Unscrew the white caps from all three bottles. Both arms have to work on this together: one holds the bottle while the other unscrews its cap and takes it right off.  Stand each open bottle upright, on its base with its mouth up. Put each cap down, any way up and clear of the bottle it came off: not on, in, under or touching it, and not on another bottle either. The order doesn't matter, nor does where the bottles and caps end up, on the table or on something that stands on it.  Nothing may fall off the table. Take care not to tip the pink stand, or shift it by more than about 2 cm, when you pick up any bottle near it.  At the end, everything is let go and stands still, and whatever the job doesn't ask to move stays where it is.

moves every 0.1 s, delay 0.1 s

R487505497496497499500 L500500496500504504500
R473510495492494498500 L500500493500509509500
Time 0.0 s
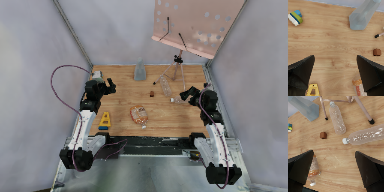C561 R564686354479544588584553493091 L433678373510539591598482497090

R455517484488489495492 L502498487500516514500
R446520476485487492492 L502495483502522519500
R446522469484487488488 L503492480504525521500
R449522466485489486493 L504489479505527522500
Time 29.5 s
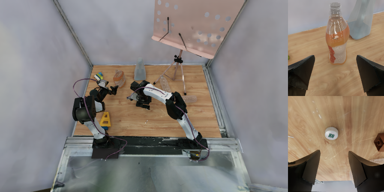C561 R507729358502600498518502598067 L431710398544500590590500456089

R584475520501488506511 L503502495498502499500
R577480519504485508515 L503502496
R572484516506483510508 L502502496
R570486515509483510505 L502500497
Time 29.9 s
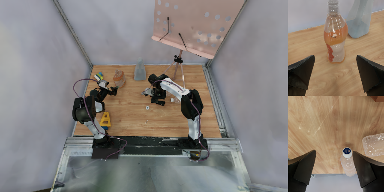C561 R535722363499600498512502599084 L431711398545501589589499455089

R571487516510483510500 L501499498
R566488516512485509500 L501498499
R561489515513485508500 L500499499
R538502512511487506500
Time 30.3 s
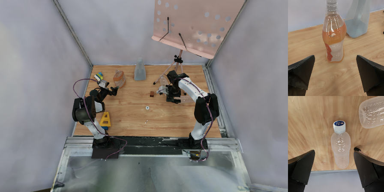C561 R559718366492600506504494600084 L432711397546501589589499454089

R517514509508489505500
R500516507505491504500
R494512504503494503500
R494506503502496503500
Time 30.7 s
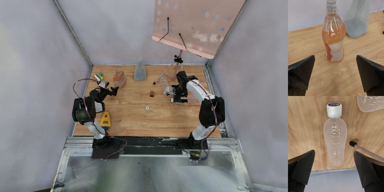C561 R565720368490599511497488599084 L432711397546501589589498454089

R495505501501497503500
R497505499500498503500
R497505498500498502500
R497505497
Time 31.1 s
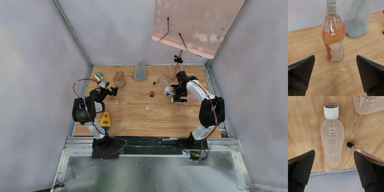C561 R564721369489599512495487599084 L432711397546501589589498454089

R498503498
hold
hold
hold
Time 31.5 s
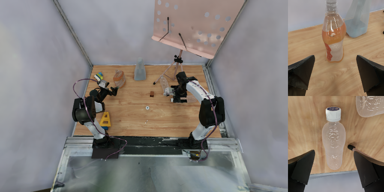C561 R564722369488599512495487599084 L432711397546501589589498454089

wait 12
R515502499
R530504499
R534521501
R533536506
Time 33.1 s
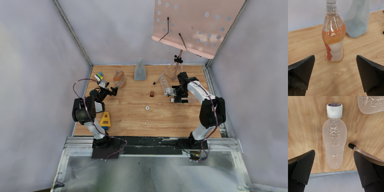C561 R570723368488599512496488599084 L432711397546501589589498454089

R516544509
R503546512
R497539514
R497530512
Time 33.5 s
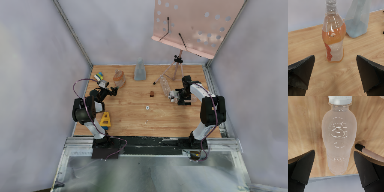C561 R574734368489599511495489599084 L432711397546501589589498454089

R497518510
R497512508
R497510504
R498510502
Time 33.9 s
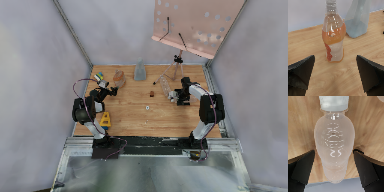C561 R574736370489598514495485599084 L432711397546501589589498454089

R498510500
R498510499497500501500
R498509499
R499506500
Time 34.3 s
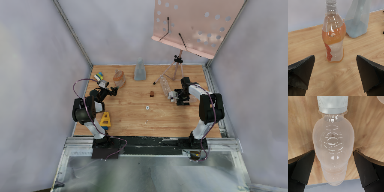C561 R573739370488599512495487599084 L432711397546501589589498454089

hold
R500499502
R500498501
R500498501
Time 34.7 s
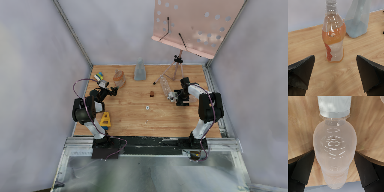C561 R573739370488599512495488599084 L432711397546501589589498454089

R500498501
R500498501
hold
hold
R500498501
R500498501
R500498501
R500498501
R500498502
R500498502
R500498502
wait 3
R500500500500500500460
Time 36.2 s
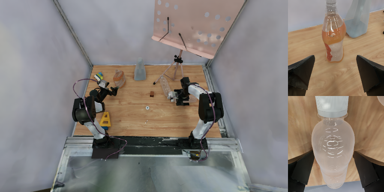C561 R573739371488598512495487599084 L432711397546501589589498454089

R500500500500500500460
R500500500500500500460
R500500500500500500460
R501500500500500500460
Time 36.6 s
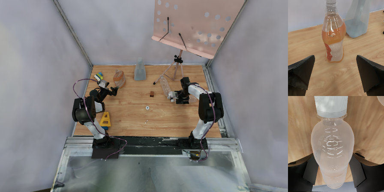C561 R573739371488598512495487599059 L432711397546501589589498454089

R500500500500500500460
R501488499
R502476498
R500456497502500501490 L505496498500502504500
R499440495503500501490 L511493496500504507500
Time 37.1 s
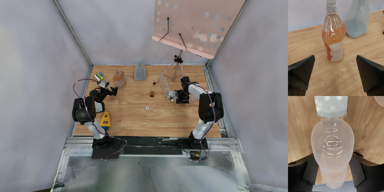C561 R573735372488598513495487599059 L432711397546501589589498454089

R482448495510500505490 L519482481503508516494
R465464496516500508490 L527468466507512523494
R451484494519500511490 L543464459510519528490
R443495496522500514490 L557472458509524529494
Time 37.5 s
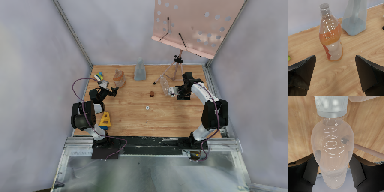C561 R566720371483595526493472596059 L435702391550503586585516450082

R446492504525502515490 L568490462504527528490
R451484511528504517490 L572503464500528528494
R450476514529504519490 L570500463501527528491
R450473515530504520490 L566490463505527527494
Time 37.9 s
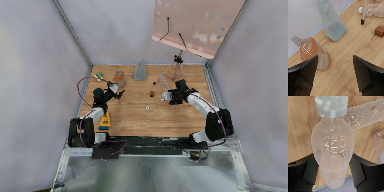C561 R550719368470585544495453588059 L457697380570513570562538431072

R450471512530504521490 L559484459508526528500
R450470510530504521490 L553484457509525528500
R454468509530504522490 L548485454509526529500
R457464509530505522490 L545485451509526529500
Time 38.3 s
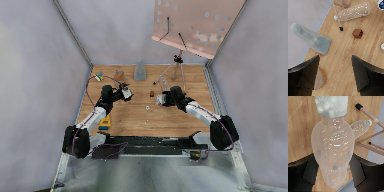C561 R534715367456567560501434575059 L476690369583525550529557423068

R462461507528505523490 L540488451509525527500
R465458504527505524490 L536491451508524524500
R476461504522505522490 L526500467506516518500
R485465503517506519490 L520505482504510512500
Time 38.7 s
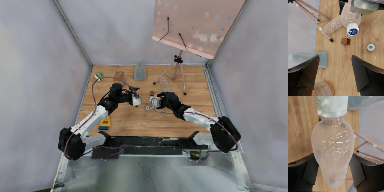C561 R522710365445547570510421561059 L490685355587539531497567426068

R495471506512506515490 L511507493502504508500
R499477506509506511490 L505505499501502505500
R501484505506505508490 L503497498
R502489503505504506490 L502492498
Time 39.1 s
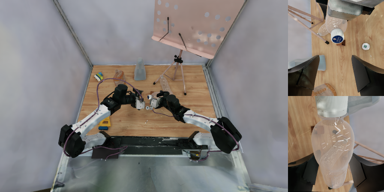C561 R520705366444537574518418555059 L492689355585545530491567426068

R502491502504504505490 L503491497
R502491502504504505490 L503491497
R502492502503503505490 L503492497
R501492502503502504490 L502496497
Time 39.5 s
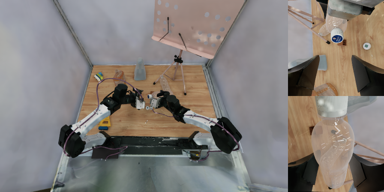C561 R521704366444535575521418553059 L493687355585544530490568427068

R501494502502501503490 L501499497
R501497502
hold
R501502500 L500498500
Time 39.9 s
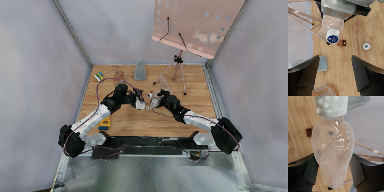C561 R521702367444531577524417551059 L493688354585545529489568427068

R500503499 L500498500
R500503499 L500498500
R500502499 L500498500
R500502500 L500498500
R499502499 L500498500
R499502499 L500498500
R500502500
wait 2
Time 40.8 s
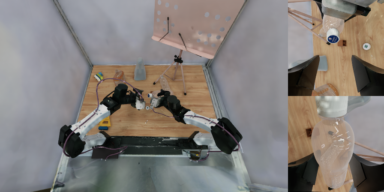C561 R521702367444531577524418551058 L493687354585545529489568427068

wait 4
L504498500
L507496500
L514498502
L519500505
L522508508
L522514511497497501500
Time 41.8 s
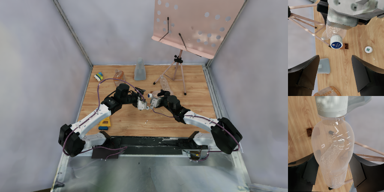C561 R521702367444532577524418551058 L498685353586543528487570429068

L519515511497497501500
L516511511498497500500
L512507510498497499500
L509505508499497499500
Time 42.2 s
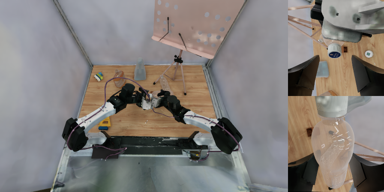C561 R521703367444532577524418552058 L502689355585545528487569429068

L507504506498498499500
L505504505
L503504504
L503505503
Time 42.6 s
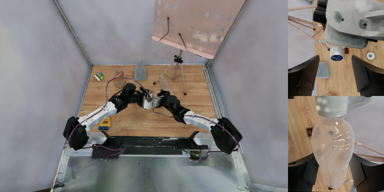C561 R521703367444532577523418552058 L504689356585544528488569429068

L502505503498498500500
L502505503498498500500
L502505503
L501504501
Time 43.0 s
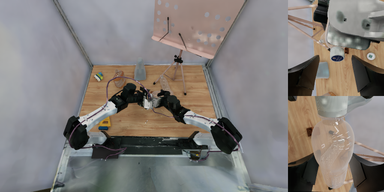C561 R521703367444532577523418552058 L504690357585545529488568428068

L501502500
hold
hold
hold
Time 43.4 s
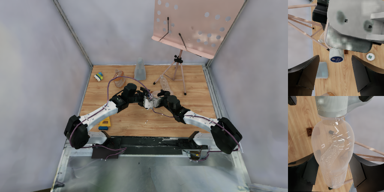C561 R521703367444532577523418552058 L504690357585545529489568427068

hold
L499501500500500500460
L499501500500500500460
L499501500500500500460
